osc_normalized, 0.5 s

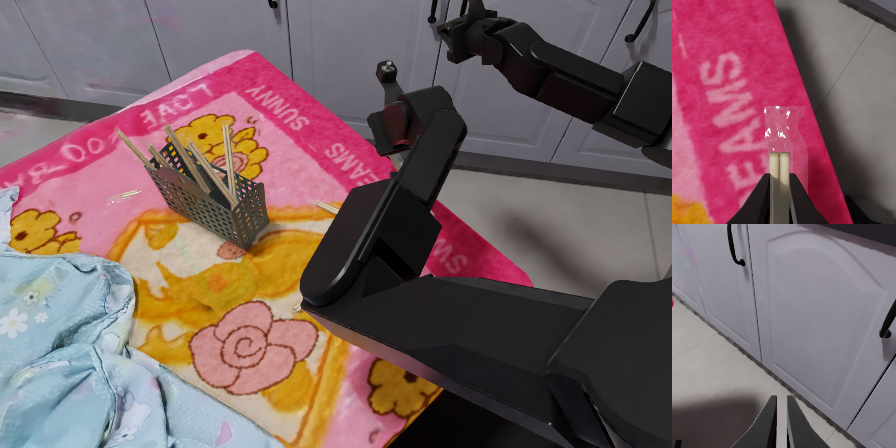R 526 -397 153, 89 -27 -36, -28 -96 0, 5. L 460 -142 94, 47 -22 -85, -46 -88 -3, 9. Camera 114 388 739, 38 -43 -82, -75 -66 0

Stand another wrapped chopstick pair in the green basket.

[0.000, 0.000, 0.000, 0.000, 0.000, 0.000, 0.90, 0.256, 0.397, 0.474, -0.181, -0.524, 0.121, 0.91]
